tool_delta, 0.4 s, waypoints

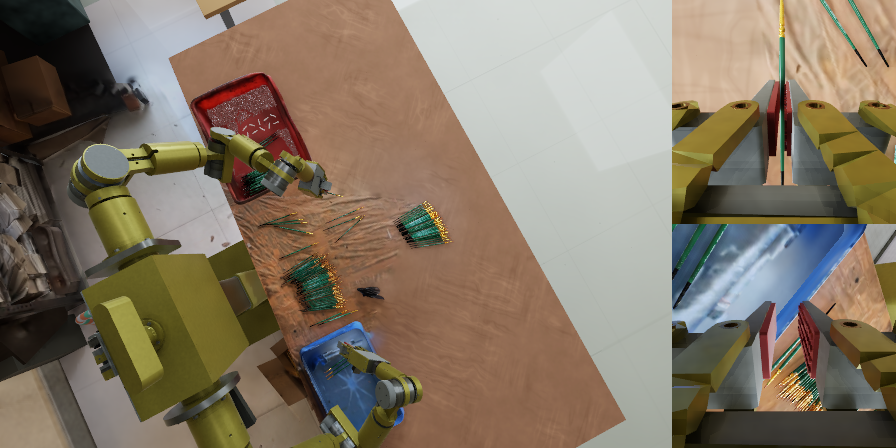R 27 1201 -326, -48 87 8, -83 -49 27, 16. L -43 1189 213, 20 98 -5, -26 0 -97, 4. Camera 1287, 0 100 8, 100 0 0

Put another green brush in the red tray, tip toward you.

R441512504505487448502 L465485476491500543496
